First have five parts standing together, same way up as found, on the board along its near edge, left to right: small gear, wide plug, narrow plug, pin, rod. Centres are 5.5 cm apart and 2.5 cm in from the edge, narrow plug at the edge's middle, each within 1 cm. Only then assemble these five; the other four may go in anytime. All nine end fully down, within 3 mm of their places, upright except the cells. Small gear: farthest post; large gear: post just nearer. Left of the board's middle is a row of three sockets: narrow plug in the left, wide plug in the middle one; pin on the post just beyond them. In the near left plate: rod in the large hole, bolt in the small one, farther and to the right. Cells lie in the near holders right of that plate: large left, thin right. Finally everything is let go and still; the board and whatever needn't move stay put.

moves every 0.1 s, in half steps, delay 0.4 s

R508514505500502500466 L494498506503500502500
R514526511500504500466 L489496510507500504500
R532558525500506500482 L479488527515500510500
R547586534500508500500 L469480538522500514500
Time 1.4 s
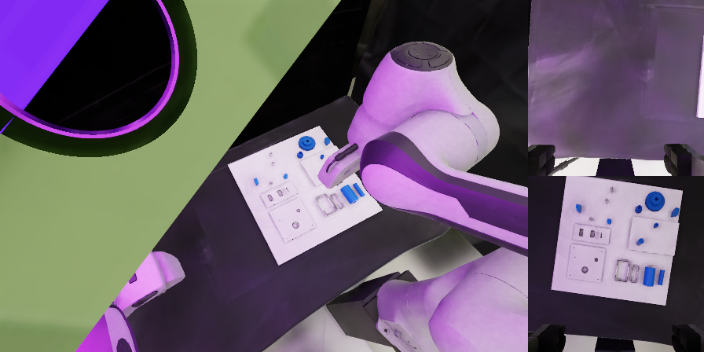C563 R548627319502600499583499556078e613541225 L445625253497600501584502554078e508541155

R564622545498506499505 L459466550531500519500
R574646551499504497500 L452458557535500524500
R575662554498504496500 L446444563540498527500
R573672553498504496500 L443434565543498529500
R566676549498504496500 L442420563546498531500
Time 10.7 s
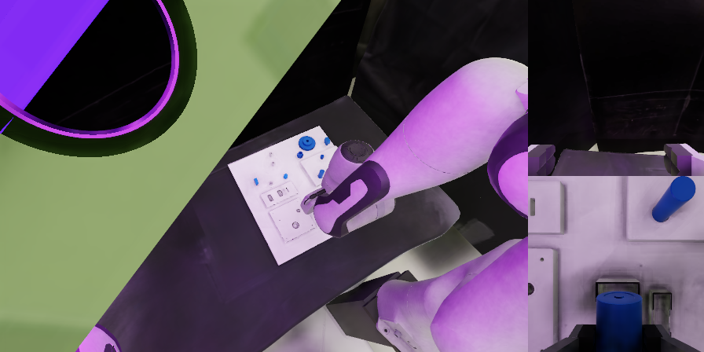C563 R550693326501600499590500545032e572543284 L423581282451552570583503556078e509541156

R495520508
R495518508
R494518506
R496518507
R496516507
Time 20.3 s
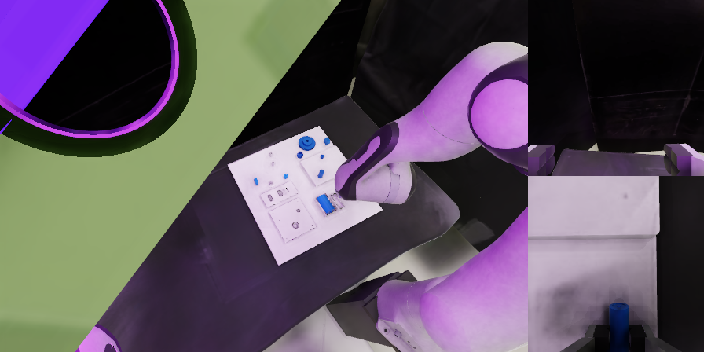C563 R579699341501600500590500543013e581549299 L423581282451553570583503556078e509541156

hold
R500486500
R500470500
R497436498
R490408494
R450400474
R413402450
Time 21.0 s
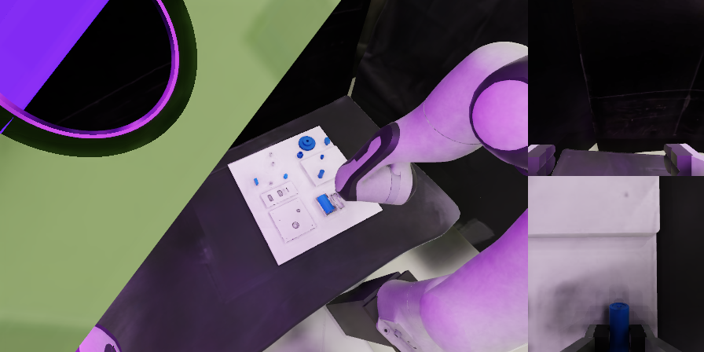C563 R579698341501600500590499543013e582547295 L423581282451553570583503556078e509541156

R390442434499500502490
R389478428
R423522445
R456552465
R482564487
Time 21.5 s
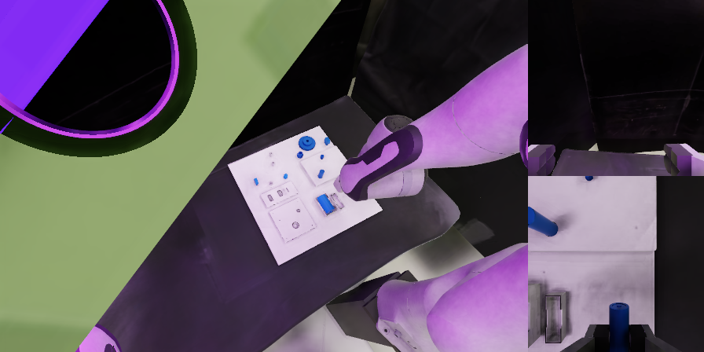C563 R569684339501600500590499544013e582540282 L423581282451553570583503556078e509541156

R497570501
R506568509500498496490
R508560514
R504552519
R500544519
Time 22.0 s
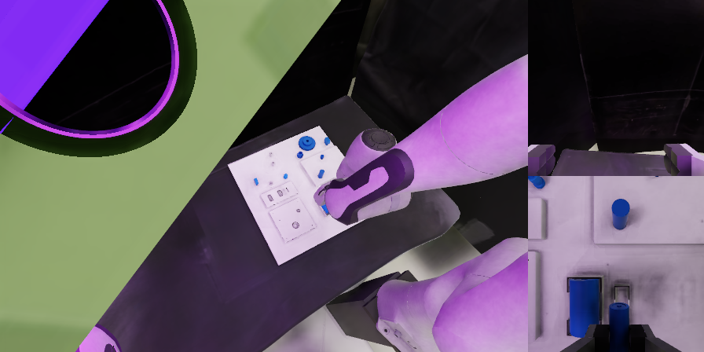C563 R558687329500600500590500544013e579540279 L423581282451553570583503556078e509541156

R497538520
R497534517
R497532517
R497528517
R498526515
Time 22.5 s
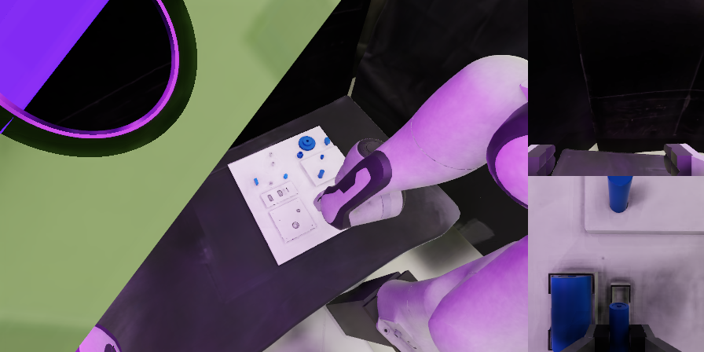C563 R559694329501600500589499545013e574543286 L423581282451553570583503556078e509541156

R498522515
R498520515
R498518515
R498518515
R499518513
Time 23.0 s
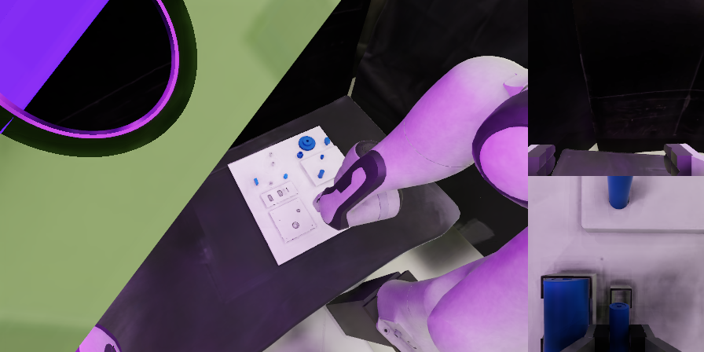C563 R559695329501600500589499545013e573545288 L423581282451553570583503556078e509541156

R499514509
R499508506
R499502502
hold
R501496498
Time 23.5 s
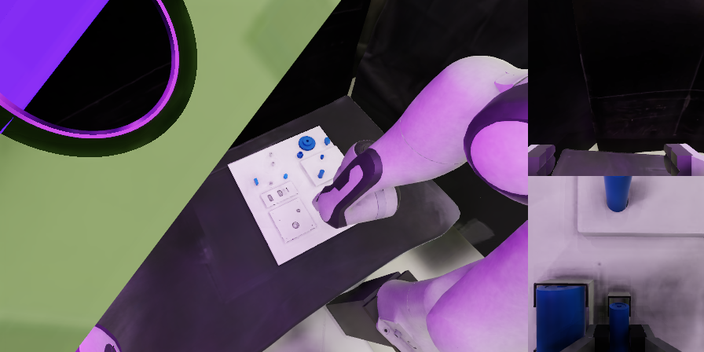C563 R559697331501600500589499545013e573546291 L423581282451553570583503556078e509541156

R501496498
R501496498
R501496498
R501496498
R501496498
R501496498
R499496497
R499496497
R499496497
R499496497
R499496497
R499496497
R499480497500500500514
R499464497
R500430500
R493400496497500501490
R489392536497500501489
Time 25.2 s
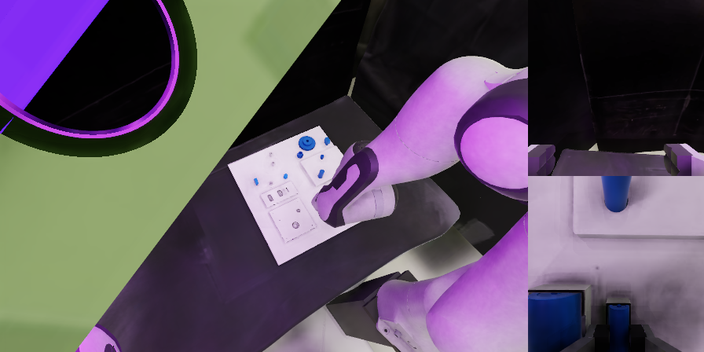C563 R559698331501600500589499545013e573546290 L423581282451553570583503556078e509541156

R489394571
R493424613497506501506
R498456647497506498500
R498486669496506495524
R501508680493504493524
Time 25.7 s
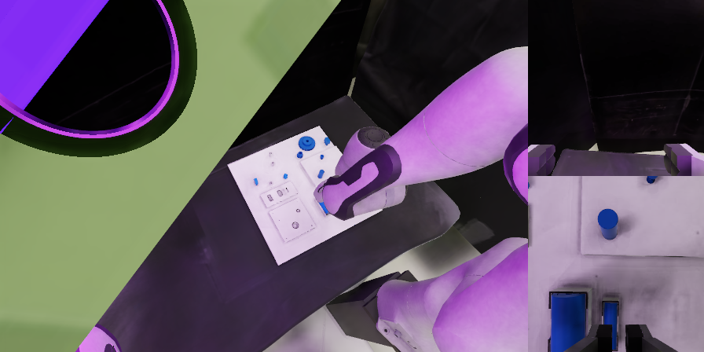C563 R558684337500600501589499546016e577541282 L423581282451553570583503556078e509541156

R501528683493502493513
R499540683493502493500
R496556665493502493500
R493568647492502495500
R494578605492502495500
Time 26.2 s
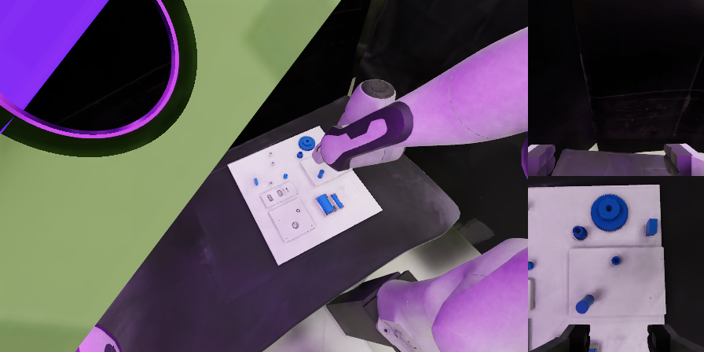C563 R558674364498600503591501542042e579542284 L423581282451553570583503556078e509541156

R494584570493502496500
R495576542493502496500
R496564526495502497500
R498546522
R499534521
